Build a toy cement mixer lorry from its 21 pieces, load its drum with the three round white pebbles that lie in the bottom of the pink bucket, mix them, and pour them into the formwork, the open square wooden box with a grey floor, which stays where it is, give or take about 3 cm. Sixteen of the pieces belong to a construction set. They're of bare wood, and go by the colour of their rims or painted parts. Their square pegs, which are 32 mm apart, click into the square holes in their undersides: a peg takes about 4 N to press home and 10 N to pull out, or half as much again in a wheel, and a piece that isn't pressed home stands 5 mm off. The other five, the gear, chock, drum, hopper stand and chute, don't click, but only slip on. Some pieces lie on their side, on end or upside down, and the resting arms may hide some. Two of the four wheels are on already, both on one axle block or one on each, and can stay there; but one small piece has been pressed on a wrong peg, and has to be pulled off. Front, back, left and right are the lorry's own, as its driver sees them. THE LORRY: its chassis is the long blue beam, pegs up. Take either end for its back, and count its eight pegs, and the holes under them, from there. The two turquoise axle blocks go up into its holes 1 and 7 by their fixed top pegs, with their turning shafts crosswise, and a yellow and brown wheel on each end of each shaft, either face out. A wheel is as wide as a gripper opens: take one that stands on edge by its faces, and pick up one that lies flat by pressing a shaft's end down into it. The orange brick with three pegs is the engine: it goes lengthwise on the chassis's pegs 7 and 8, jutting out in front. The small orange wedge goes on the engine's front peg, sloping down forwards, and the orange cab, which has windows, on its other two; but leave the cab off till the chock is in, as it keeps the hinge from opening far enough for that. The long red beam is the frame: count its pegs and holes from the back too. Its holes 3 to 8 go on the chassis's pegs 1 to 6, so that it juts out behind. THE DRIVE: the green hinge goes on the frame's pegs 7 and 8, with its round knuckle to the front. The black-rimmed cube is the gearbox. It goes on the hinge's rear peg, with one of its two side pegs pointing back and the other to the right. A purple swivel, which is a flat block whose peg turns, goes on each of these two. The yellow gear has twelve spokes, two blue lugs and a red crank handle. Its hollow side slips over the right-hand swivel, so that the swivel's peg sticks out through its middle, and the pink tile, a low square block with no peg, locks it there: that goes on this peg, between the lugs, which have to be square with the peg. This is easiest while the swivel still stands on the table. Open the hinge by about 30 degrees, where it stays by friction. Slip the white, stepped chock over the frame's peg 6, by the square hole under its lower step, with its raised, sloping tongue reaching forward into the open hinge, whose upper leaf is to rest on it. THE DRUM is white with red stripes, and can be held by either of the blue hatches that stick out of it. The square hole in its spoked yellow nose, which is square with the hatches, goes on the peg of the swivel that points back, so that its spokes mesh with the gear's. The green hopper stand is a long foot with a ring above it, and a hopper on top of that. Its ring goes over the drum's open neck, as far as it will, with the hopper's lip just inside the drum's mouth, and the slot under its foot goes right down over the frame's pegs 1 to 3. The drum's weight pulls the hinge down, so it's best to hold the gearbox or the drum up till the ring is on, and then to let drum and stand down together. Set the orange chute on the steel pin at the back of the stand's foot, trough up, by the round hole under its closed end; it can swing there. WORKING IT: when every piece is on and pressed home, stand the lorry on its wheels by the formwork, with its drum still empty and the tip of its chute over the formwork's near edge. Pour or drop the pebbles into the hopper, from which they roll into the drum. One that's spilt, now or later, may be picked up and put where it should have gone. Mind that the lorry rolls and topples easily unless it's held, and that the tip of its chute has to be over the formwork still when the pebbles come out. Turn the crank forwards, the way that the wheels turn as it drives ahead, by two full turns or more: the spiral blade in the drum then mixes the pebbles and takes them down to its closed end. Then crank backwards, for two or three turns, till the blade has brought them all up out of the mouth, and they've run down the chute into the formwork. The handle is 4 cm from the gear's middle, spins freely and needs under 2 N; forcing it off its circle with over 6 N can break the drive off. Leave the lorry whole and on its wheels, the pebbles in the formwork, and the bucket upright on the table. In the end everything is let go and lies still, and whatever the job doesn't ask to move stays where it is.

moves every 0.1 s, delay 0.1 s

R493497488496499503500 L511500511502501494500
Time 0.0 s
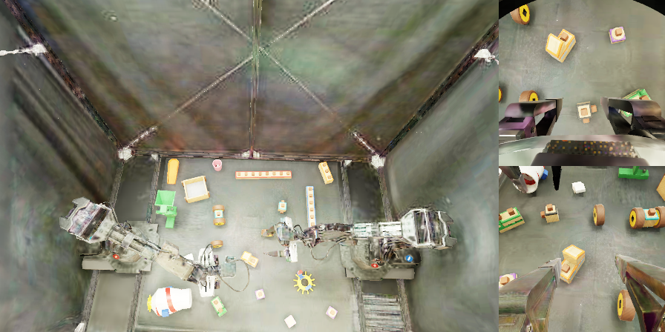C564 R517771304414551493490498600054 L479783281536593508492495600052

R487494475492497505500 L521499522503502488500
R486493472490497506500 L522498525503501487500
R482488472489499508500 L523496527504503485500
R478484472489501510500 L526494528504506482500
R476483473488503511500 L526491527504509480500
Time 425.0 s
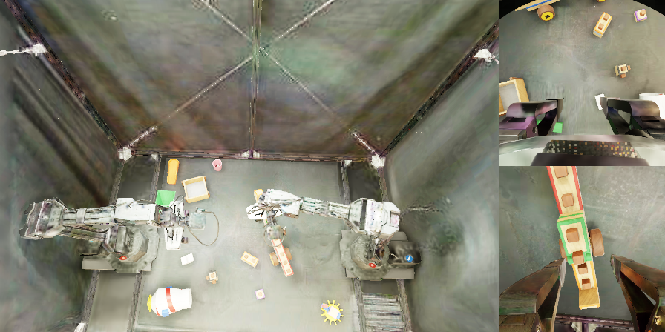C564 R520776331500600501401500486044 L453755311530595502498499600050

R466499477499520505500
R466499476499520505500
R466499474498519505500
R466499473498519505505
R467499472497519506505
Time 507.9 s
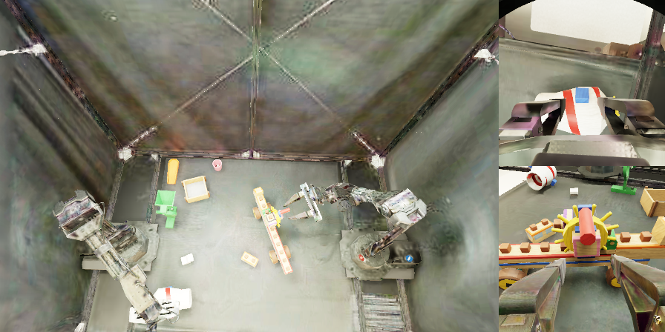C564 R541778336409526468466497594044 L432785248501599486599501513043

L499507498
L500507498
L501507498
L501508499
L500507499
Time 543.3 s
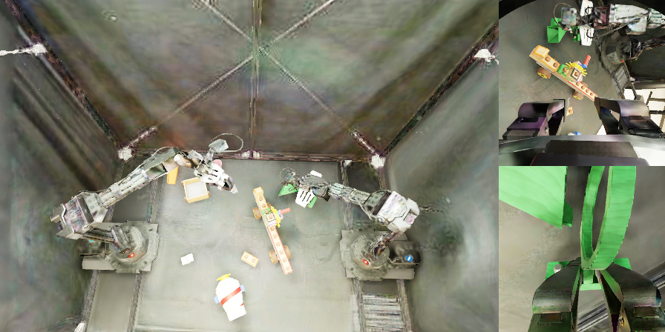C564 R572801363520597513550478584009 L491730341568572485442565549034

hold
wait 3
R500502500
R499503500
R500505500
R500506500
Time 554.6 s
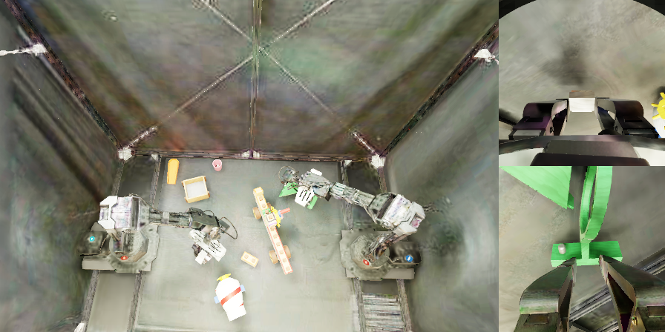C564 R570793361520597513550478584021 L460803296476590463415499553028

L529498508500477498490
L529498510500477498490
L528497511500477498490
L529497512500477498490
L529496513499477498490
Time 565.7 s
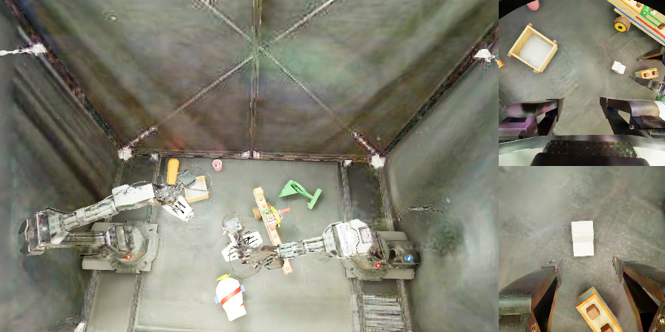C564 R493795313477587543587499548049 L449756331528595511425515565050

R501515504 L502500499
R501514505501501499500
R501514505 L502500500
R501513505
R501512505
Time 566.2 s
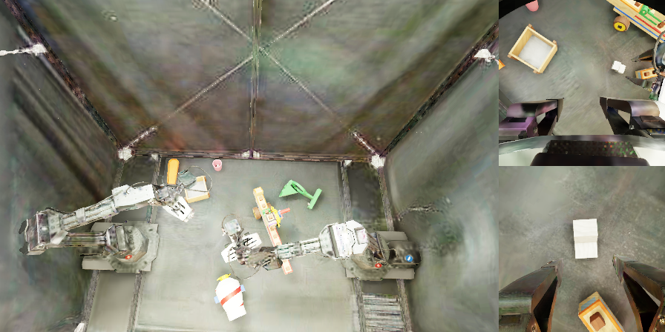C564 R492800313477587543587499548049 L449755331528595511426514566050

R502509505
R502506505
R503504505
R503504505
R503504505
R503504505
R503503504
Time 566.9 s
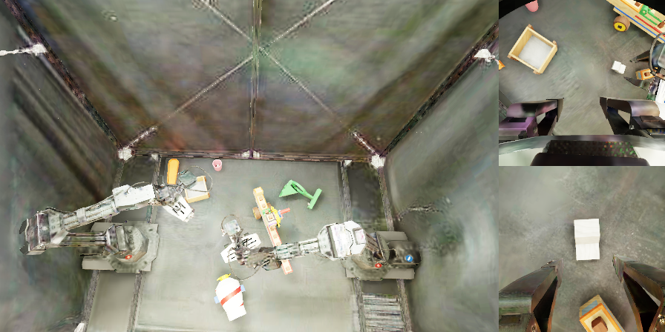C564 R492801313477587544587499549049 L450756331528595511426514566050

R502503503
R501502502
hold
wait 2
R498502501
R495504503500499501500
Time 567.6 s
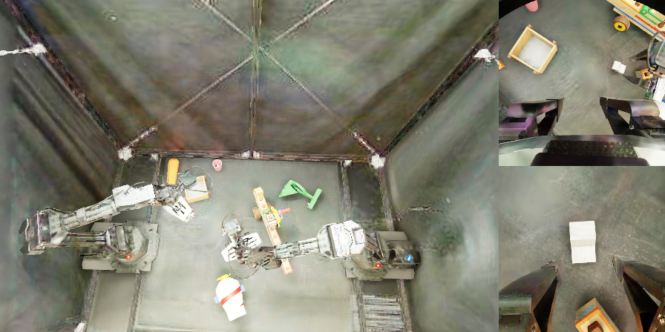C564 R493802314478587544588497548049 L450756331528595511426514566050

R494506505
R493507505
R494507505
R493506504
R493503504
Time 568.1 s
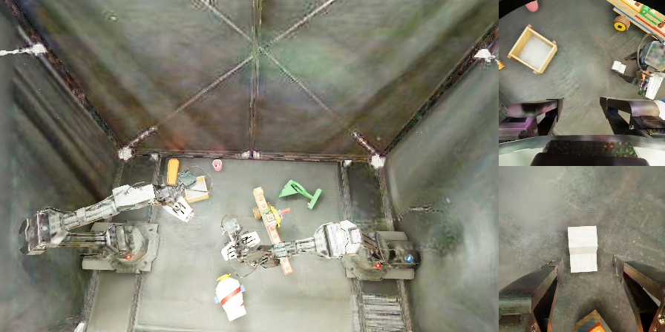C564 R492807317478587544587497549049 L450756331528595511426514566050

R493502504
R493502504
R493502504
R493500503
R493498501
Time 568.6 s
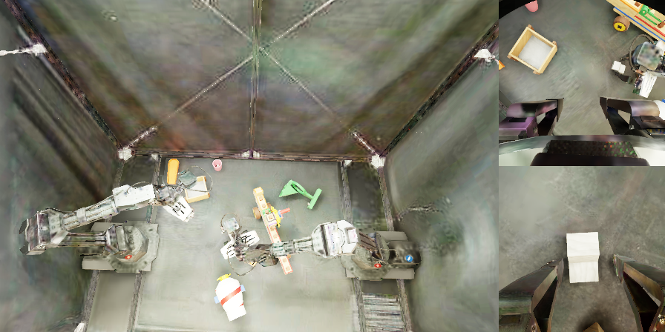C564 R491809318478587544587497549049 L450756331528595511426514566050

R495499500
R496499501
R496498500
R496498500
R497498500
hold
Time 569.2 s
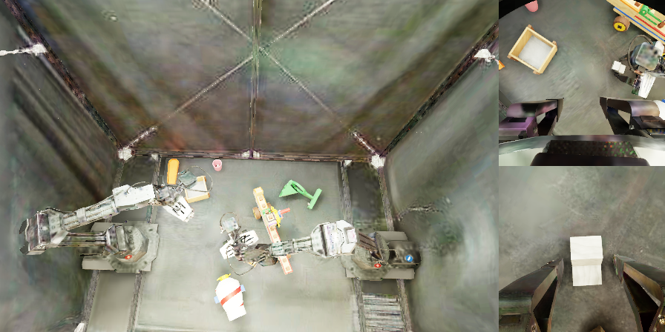C564 R490809318477587544587498549049 L450756331528595511426514566050

R499499500
hold
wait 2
R500499499500500500460
R499498499500500501460
R500499500500500500464
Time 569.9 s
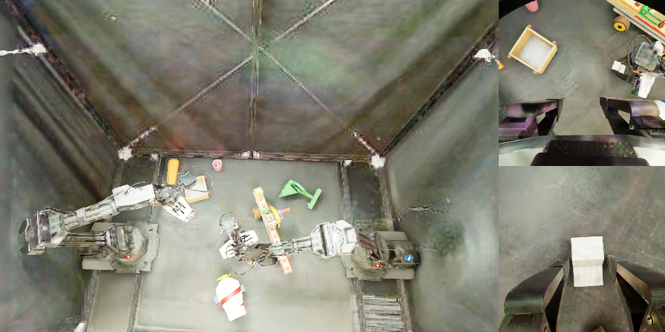C564 R490809318477587544587498549027 L450756331528595511426514566050

R499499499500500500474
R500499500500500500474
R499499500500500500474
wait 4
R502489498 L515503497500504496500
R503478496 L530505494500509492500
R502472496 L532507493500510491500
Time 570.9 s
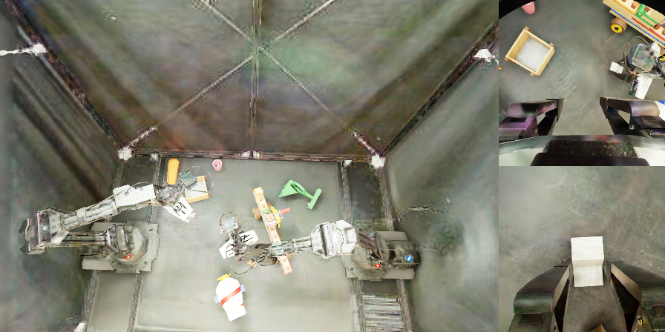C564 R491808318479587544588497548027 L454756330533594510430517569050

R508465492499501502490 L533508492500510491496
R516462489499502502490 L536510492501510490500
R519468488 L530511493501509492500
R526475486500502501490 L529510493501508492495
R532477486500503501490 L529509492501508491500
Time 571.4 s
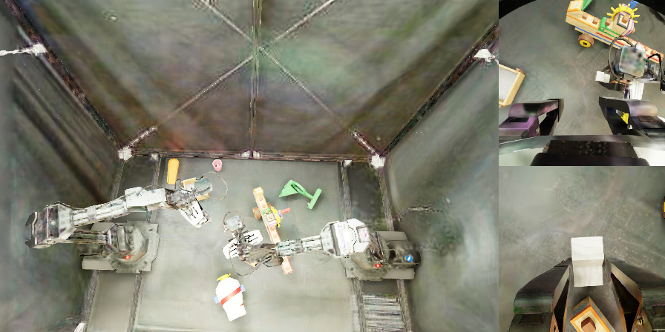C564 R496797315479587544589498545027 L469757327549587506444526579045

R535477486500503500490 L530510491501508491500
R537477487500503500490 L531509491502508490500
R540480488500503500490 L532509492503507489500
R540481489500503500490 L531508492503507489500
R541483491500503500490 L530508492503506489492
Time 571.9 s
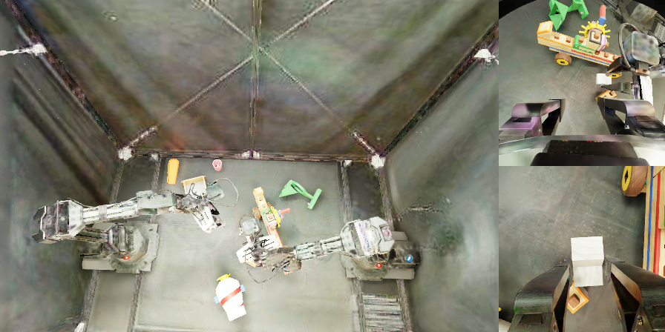C564 R511787310481587545591499541027 L484759323563577503459531586043

R542485492500503500490 L530508493504505489492
R542488493501503500490 L529508494504505489495
R543489494501503500490 L528507494505504489494
R545492496501503499490 L527507497506502489494
R544493497501503499490 L525508497506502489500
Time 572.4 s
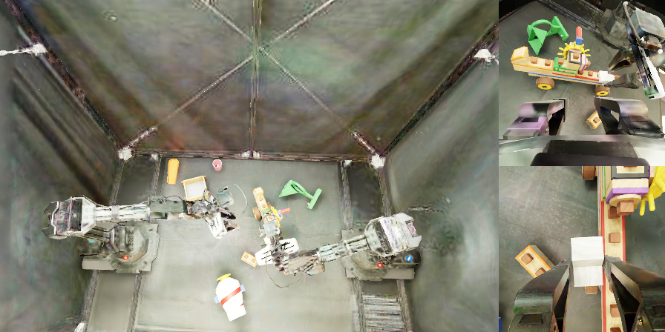C564 R528781307483587546593500536027 L498760321576564503470531590031

R529497499 L527507498509501487495
R516500500 L529509501510500486500
R508503500 L527509502513498486500
R506504500 L524509505515497486500
R505504500 L518509510515493488500
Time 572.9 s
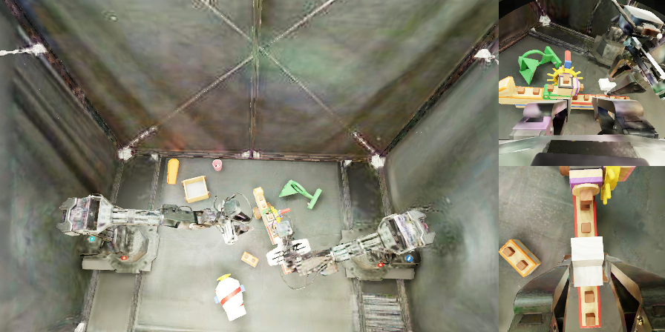C564 R534779307483587547594500534027 L511763321588545513477519595027

R505504500 L513509512515492489500
R504503499 L509509513514491492500
R502501500 L507508513513492493500
L503506509509495496500
L502505508505497498500
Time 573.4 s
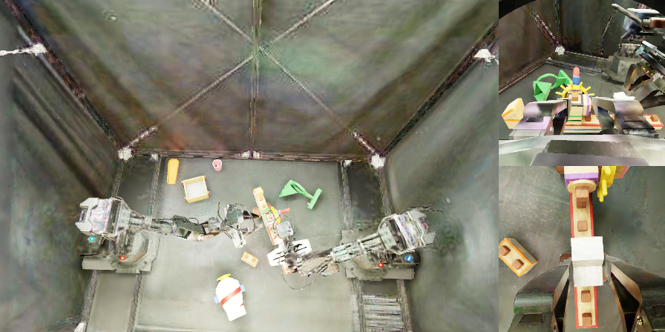C564 R535780307484587547594498534027 L516765325591530529468505595027

L503505507503498500500
L505503506503499500500
L506500507503499499500
L506500508503499499500
L506499508502499499500
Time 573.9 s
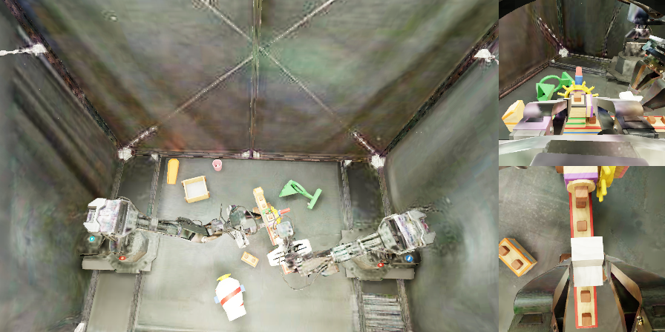C564 R535780307484587547594498534027 L519768326591528531467501594027

L504498508
L501497507
L499498507
L499498506
L499497506
L499497506
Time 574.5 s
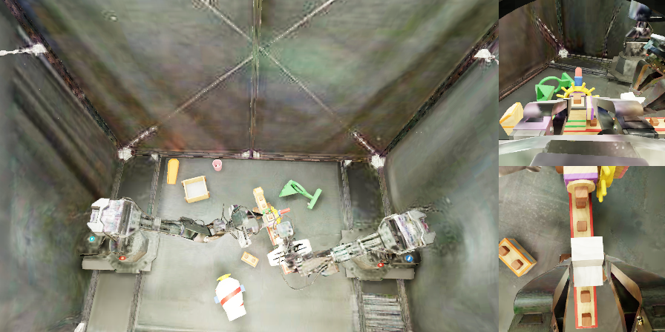C564 R535780307484587547594498534027 L520768327591528532467500594027

L499497506
L499498503
L499499501
L500497500
hold
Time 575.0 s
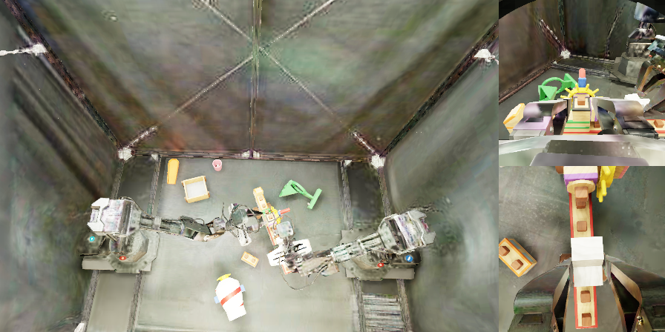C564 R535780307484587547594498534027 L520768328590527533466500594027

L499498499
hold
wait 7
L505504502
L511508504
L510507504
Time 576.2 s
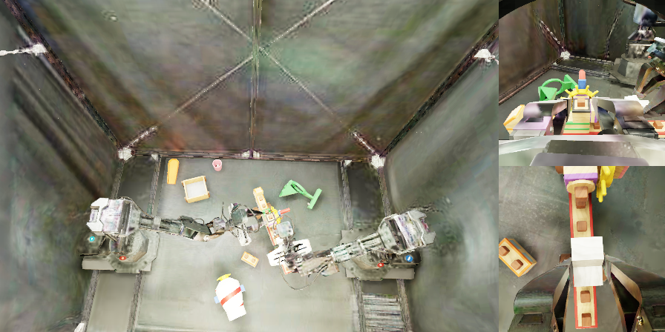C564 R535780307484587547594498534027 L521767328591527533466500594027

L511508505
L512509506
L512509505
L509508504
L508508504
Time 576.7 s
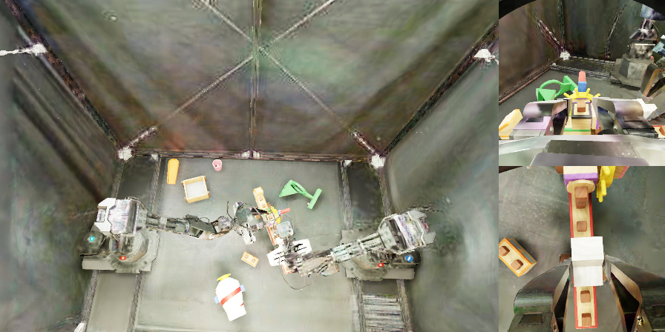C564 R535780307484587547594498534027 L525769330591527533466500594027

L508508503
L509508504
L509508504
L508507504
L506506503
